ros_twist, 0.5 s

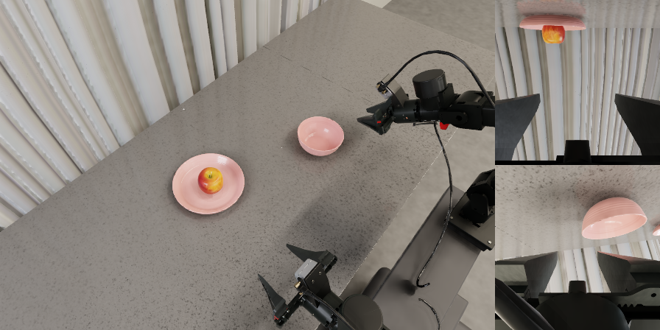R 350 -222 113, 80 15 -57, -10 99 13, 55. L 243 254 116, 100 2 -4, -2 100 -1, 84. Camera 105 472 792, 42 -42 -81, -71 -71 0

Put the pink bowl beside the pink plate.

right_twist: {linear: {x: 0.062, y: 0.018, z: -0.022}, angular: {x: 0.08, y: 0.37, z: 0.10}}
right_gripper: {position: 0.050}
left_twist: {linear: {x: 0.000, y: 0.000, z: 0.000}, angular: {x: 0.00, y: 0.00, z: 0.00}}
left_gripper: {position: 0.084}
